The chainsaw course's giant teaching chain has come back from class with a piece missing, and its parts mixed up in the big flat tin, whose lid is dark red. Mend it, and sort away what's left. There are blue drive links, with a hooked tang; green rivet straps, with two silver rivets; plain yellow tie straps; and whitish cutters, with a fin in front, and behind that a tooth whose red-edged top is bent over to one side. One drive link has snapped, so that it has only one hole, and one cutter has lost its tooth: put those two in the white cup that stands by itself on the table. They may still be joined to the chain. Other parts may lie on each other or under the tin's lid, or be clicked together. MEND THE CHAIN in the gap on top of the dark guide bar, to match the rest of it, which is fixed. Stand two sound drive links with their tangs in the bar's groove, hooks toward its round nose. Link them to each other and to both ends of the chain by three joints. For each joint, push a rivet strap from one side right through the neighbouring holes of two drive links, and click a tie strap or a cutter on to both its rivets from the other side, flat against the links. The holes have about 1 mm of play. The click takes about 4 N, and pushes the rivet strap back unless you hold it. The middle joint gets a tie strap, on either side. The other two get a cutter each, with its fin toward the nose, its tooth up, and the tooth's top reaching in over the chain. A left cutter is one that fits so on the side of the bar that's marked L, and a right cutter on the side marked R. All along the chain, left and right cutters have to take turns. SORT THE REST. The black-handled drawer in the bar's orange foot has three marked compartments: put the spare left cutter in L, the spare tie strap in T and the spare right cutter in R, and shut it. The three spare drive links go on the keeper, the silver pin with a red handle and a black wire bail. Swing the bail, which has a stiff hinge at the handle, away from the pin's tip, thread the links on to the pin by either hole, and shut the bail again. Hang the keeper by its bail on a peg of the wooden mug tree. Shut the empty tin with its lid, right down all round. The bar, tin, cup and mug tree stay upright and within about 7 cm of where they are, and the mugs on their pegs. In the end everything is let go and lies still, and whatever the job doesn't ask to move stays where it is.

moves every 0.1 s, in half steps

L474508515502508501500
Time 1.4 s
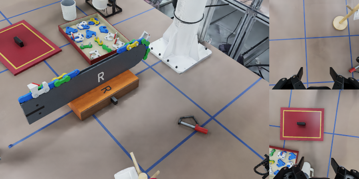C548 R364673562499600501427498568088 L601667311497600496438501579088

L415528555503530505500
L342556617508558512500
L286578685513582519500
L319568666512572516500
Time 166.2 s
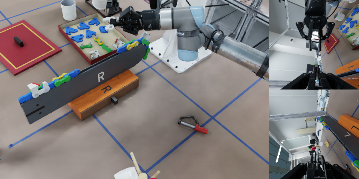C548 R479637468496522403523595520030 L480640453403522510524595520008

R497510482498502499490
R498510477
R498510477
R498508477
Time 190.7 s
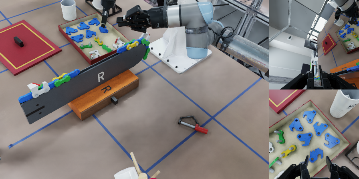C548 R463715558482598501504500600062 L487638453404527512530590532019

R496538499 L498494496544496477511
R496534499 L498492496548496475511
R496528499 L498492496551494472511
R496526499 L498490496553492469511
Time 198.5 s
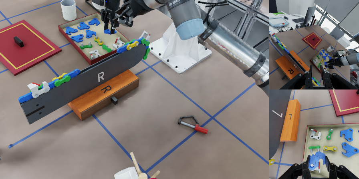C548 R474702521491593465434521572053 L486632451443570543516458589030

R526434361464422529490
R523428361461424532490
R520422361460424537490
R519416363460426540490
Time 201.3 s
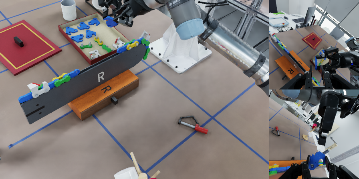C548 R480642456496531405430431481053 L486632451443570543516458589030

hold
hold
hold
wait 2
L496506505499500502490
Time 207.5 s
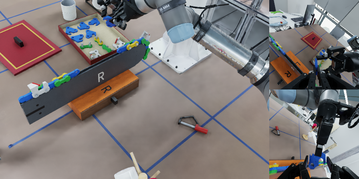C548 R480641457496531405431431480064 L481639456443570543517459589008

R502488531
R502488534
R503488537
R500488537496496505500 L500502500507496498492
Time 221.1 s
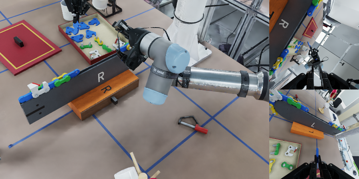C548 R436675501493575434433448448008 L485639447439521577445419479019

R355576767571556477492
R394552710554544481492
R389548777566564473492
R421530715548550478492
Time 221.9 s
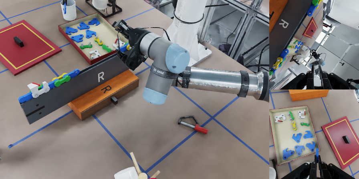C548 R413685558491598480406485470008 L485639447439521577445419479019

R491486742545574470492
R502484698537562476492
R506486636524544484492
R507490580514526491492
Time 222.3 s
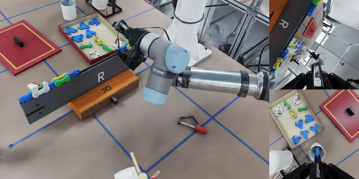C548 R413683582498600498400498494008 L485639447439521577445419479019

R504494541507514495492
R501498520503508497492
R501500508
R500500506
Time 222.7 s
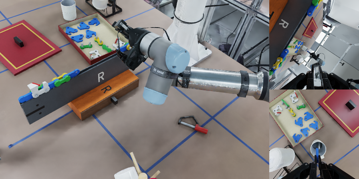C548 R413683586500600499400500498008 L485639447439521577445419479019

hold
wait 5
R500502497
R500504497
R501506498
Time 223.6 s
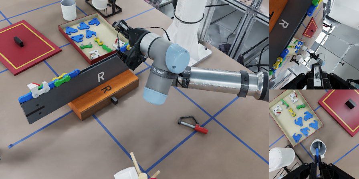C548 R413683587500600500400500499008 L485639447439521577445419479019

R501506498
R501508498
R500508500
R500508500
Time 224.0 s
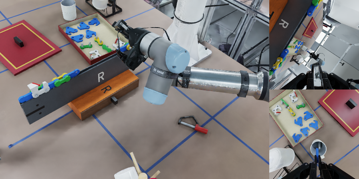C548 R413684587500600500400500499008 L485639447439521577445419479019

R500508500
R500508500
R501508498
R501508498
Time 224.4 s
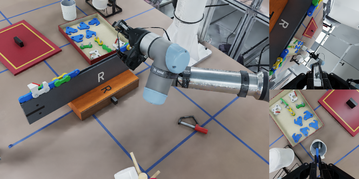C548 R413685587500600500400500499008 L485639447439521577445419479019

R501508498
R500508500
R500508500
R500508500
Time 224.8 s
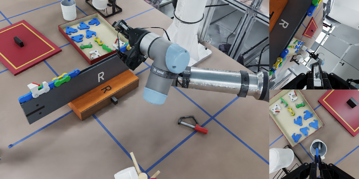C548 R413686587500600500400500499008 L485639447439521577445419479019

R501508498
R501508498
R501508498
R501506498
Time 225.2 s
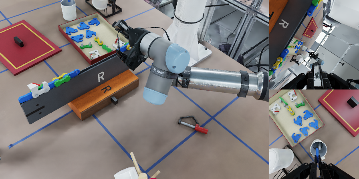C548 R413687587500600500400500499008 L485639447439521577445419479019

R501506498
R500506500
R500508500
R498508499
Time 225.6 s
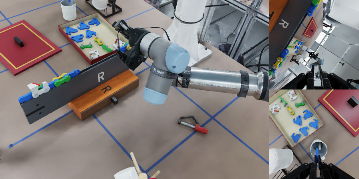C548 R413688587500600500400500499008 L485639447439521577445419479019

R500508497
R500508497
R501508498
R501508498
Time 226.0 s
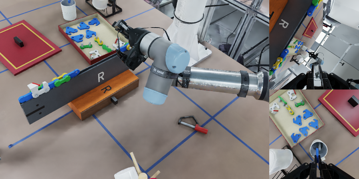C548 R413689587500600500400500499008 L485639447439521577445419479019

R501508498
R501508498
R501508498
R501508498
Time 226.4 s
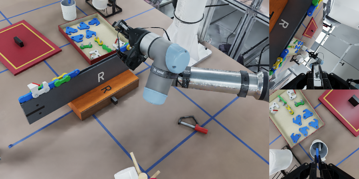C548 R413690587500600500400500499008 L485639447439521577445419479019

R500508497
R500506497
R500506497
R501506498
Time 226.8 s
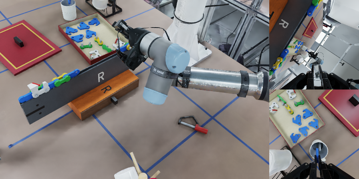C548 R413690587500600500400500499008 L485639447439521577445419479019

R501508498
R501508498
R501508498
R501508498
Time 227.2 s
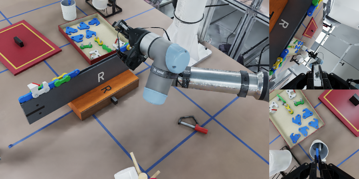C548 R413691587500600500400500499008 L485639447439521577445419479019

R501508498
R500508497
R500508497
R498508499
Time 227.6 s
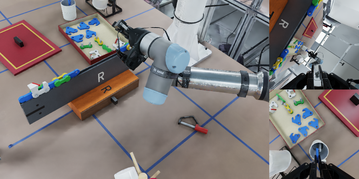C548 R413692587500600500400500499008 L485639447439521577445419479019

R500508500
R500508500
R501508498
R501506498
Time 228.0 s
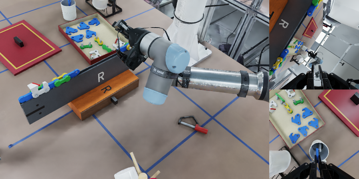C548 R413693587500600500400500499008 L485639447439521577445419479019

R501506498
R501506498
R501508498
R500508497
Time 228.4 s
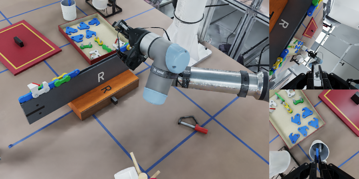C548 R413694587500600500400500499008 L485639447439521577445419479019

R500508497
R500508497
R501508498
R501508498
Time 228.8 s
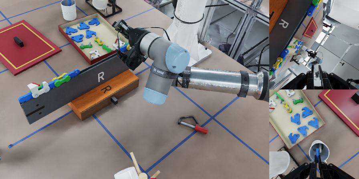C548 R413695587500600500400500499008 L485639447439521577445419479019

R501508498
R501508498
R501508498
R501508498
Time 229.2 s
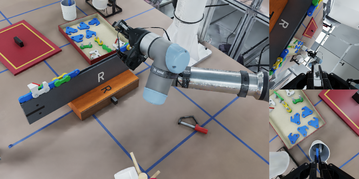C548 R413696587500600500400500499008 L485639447439521577445419479019

R500508497
R500506497
R500506497
R501506498
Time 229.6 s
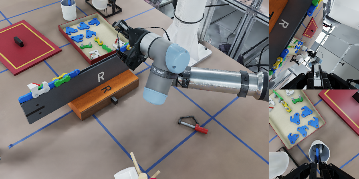C548 R413697587500600500400500499008 L485639447439521577445419479019

R501508498
R501508498
R501508498
R501508498
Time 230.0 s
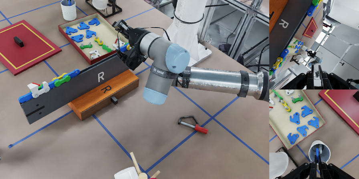C548 R413698587500600500400500499008 L485639447439521577445419479019

R501508498
R501508498
R500508497
R500508497
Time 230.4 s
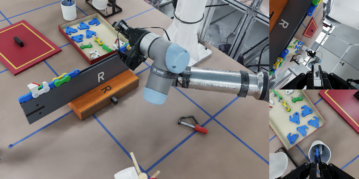C548 R413699587500600500400500499008 L485639447439521577445419479019

R500508497
R501508498
R501508498
R501506498
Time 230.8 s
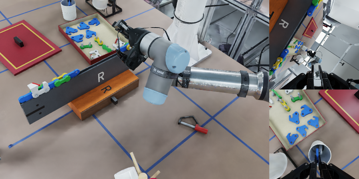C548 R413700587500600500400500499008 L485639447439521577445419479019

R501506498
R501506498
R501508498
R500508497
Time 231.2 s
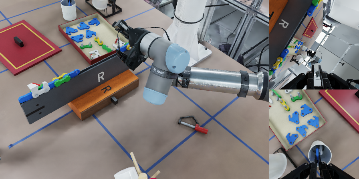C548 R413701587500600500400500499008 L485639447439521577445419479019

R500508497
R500508497
R501508498
R501508498
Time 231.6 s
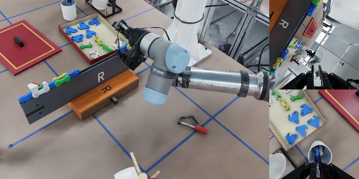C548 R413701587500600500400500499008 L485639447439521577445419479019

R501508498
R501508498
R501508498
R501508498
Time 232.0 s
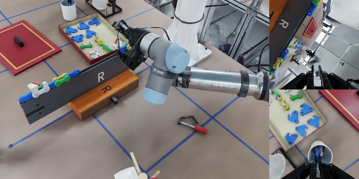C548 R413703587500600500400500499008 L485639447439521577445419479019

R501508498
R500506497
R500506497
R500506497
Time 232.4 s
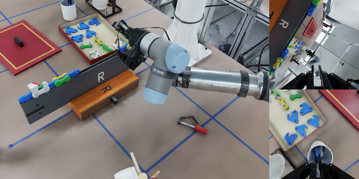C548 R413703587500600500400500499008 L485639447439521577445419479019

R501508498
R501508498
R501508498
R501508498
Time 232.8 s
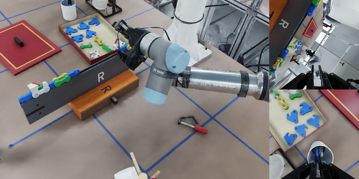C548 R413704587500600500400500499008 L485639447439521577445419479019

R501508498
R501508498
R501508498
R500508497
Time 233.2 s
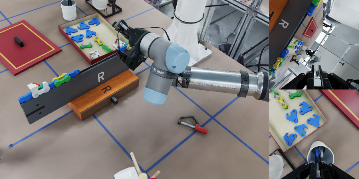C548 R413705587500600500400500499008 L485639447439521577445419479019

R500508497
R500508497
R501508498
R501508498
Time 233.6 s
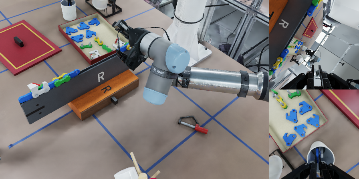C548 R413706587500600500400500499008 L485639447439521577445419479019

R501506498
hold
hold
hold
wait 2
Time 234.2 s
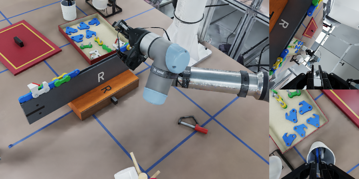C548 R413707587500600500400500499008 L485639447439521577445419479019

R500498500500500500514
R500498500500500500507
R500498500500500500507
R500498500500500500507
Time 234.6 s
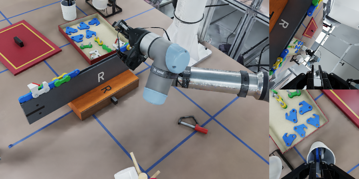C548 R413707587500600500400500499015 L485639447439521577445419479019

hold
hold
hold
hold
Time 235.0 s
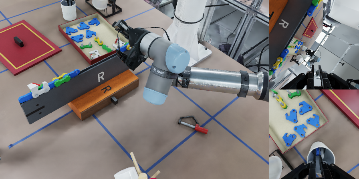C548 R413707587500600499400500499015 L485639447439521577445419479019

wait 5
R500488500
R500476500
R500462500
R500454500
R500446500
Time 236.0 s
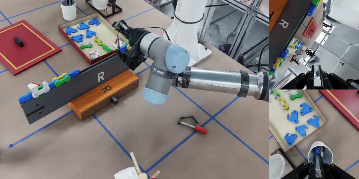C548 R413703587500600500400500499015 L485639447439521577445419479019

R500442500
R500408500
R500376500
R500350500
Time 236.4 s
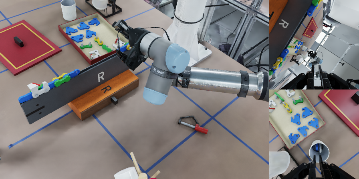C548 R413693587500600500400500499015 L485639447439521577445419479019

R500334500
R500366500500500500540
R502400501500500500540
R503440500500500500540
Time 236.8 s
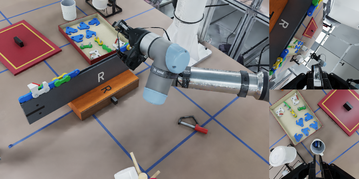C548 R413676587500600500400500499020 L485639447439521577445419479019

R503466500500500500540
R501484498500500500540
R500492500500500500540
R500496500500498500533
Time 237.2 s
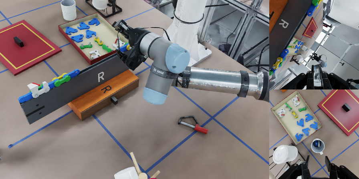C548 R413673587500600500400500499058 L485639447439521577445419479019

R500498500500498500533
R500500500500500500527
R500500500500500500514
hold
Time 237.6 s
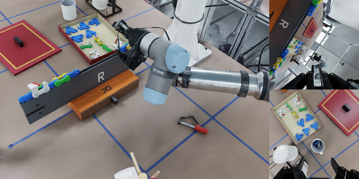C548 R413673587500600500400500498088 L485639447439521577445419479019

R501516487503500500500
R510560455508500499500
R531620410518498500500
R566680366527498500500
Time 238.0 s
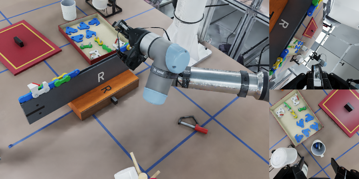C548 R414677584500600502400500498088 L485639447439521577445419479019

R563656382521498500500
R600678367524496500500
R624674370521496500500
R605636401516496500500
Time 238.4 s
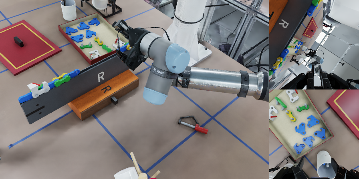C548 R425700566500599513400501497088 L485639447439521577445419479019

R598612418513496501500
R567572450507498501500
R542544470
R524524484
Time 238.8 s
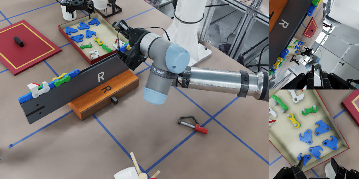C548 R434710559500599517400500496088 L485639447439521577445419479019

R512512492
R505508497
R503504500
hold
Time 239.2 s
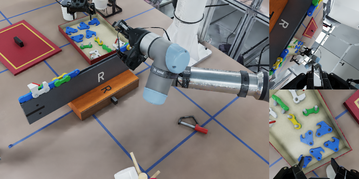C548 R435711558500599517400500496088 L485639447439521577445419479019

hold
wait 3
R499512502500500500490 L504500501495494506500
R497524503500500500490 L509498505489488509500
R498534506500500500490 L512498508484482515500
